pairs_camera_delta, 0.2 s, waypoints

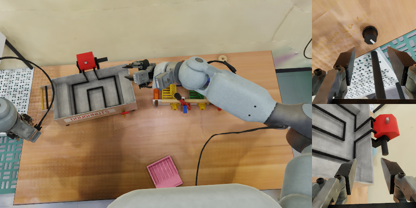R -118 -124 915, -80 -10 59, -17 -90 -39, 37. L -498 103 919, -23 25 94, -48 81 -33, 44. Camera 965, 0 -38 -92

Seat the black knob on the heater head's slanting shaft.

R: position x=+0 y=+0 z=+0 rotation rx=-0.4 ry=-0.3 rz=+0.5 grip=+1 | L: position x=-5 y=+8 z=+27 rotation rx=-0.4 ry=-0.5 rz=-0.1 grip=+1
